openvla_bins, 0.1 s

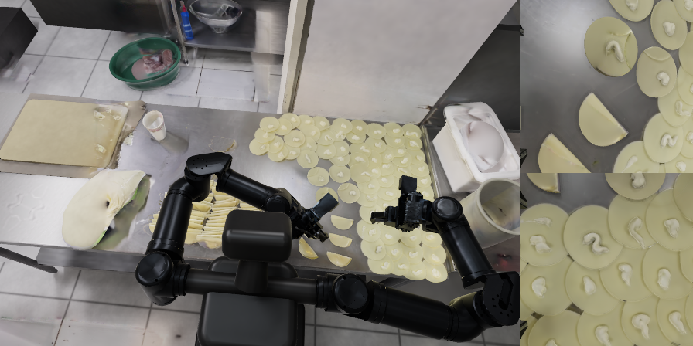R 447 182 1122, 1 37 93, 96 25 -11, 97. L 199 185 1159, 38 14 91, 59 72 -36, 98. Camera 1148, 2 -47 -88

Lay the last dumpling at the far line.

128 128 128 128 128 128 234 128 127 126 128 128 128 234
